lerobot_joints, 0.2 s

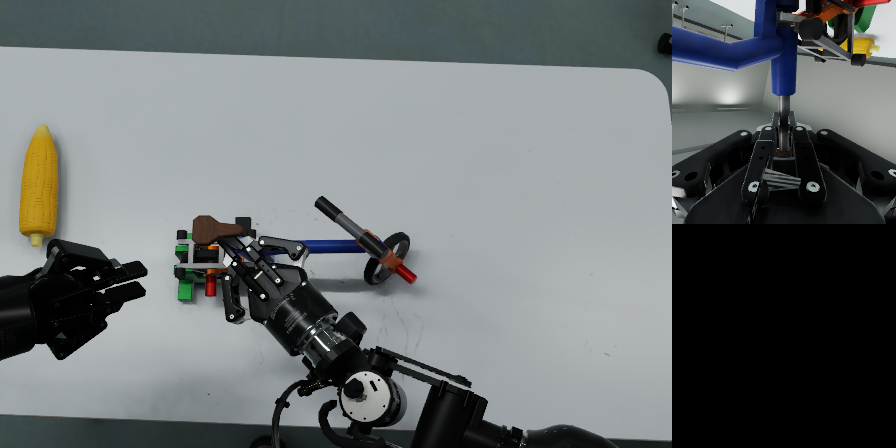R joints 30 2 20 84 28 -5 25, 407 107 174, 73 67 -14, -68 70 -22, 12. L joints -143 77 77 -115 -28 -30 14, 328 188 296, 40 -73 -56, 64 -21 73, 24. Camera 158 -27 1044, 30 0 -95, 1 -100 0
{"right_j1.pos": 29.6, "right_j2.pos": 2.0, "right_j3.pos": 19.7, "right_j4.pos": 84.4, "right_j5.pos": 28.1, "right_j6.pos": -4.7, "right_j7.pos": 25.1, "right_grip.pos": 14, "left_j1.pos": -143.3, "left_j2.pos": 76.5, "left_j3.pos": 76.5, "left_j4.pos": -114.7, "left_j5.pos": -28.1, "left_j6.pos": -30.1, "left_j7.pos": 14.3, "left_grip.pos": 27}

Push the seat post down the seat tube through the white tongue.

{"right_j1.pos": 29.6, "right_j2.pos": 2.4, "right_j3.pos": 19.8, "right_j4.pos": 84.0, "right_j5.pos": 28.1, "right_j6.pos": -4.2, "right_j7.pos": 25.1, "right_grip.pos": 26, "left_j1.pos": -143.3, "left_j2.pos": 76.5, "left_j3.pos": 76.5, "left_j4.pos": -114.7, "left_j5.pos": -28.1, "left_j6.pos": -30.1, "left_j7.pos": 14.3, "left_grip.pos": 29}
